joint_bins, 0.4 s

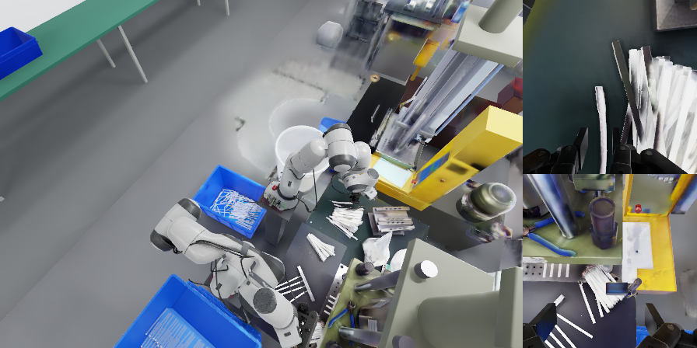R joints -3 -64 -7 -162 -3 126 -9, 348 -333 461, 48 0 -88, 2 -100 1, 88. L joints 14 18 14 -149 -14 165 14, 367 505 70, -1 0 -100, 44 -90 -1, 28. Camera 191 -369 1555, -26 43 -87, 86 51 0

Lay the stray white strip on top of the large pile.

128 128 128 128 128 128 128 255 133 135 122 130 124 133 132 82
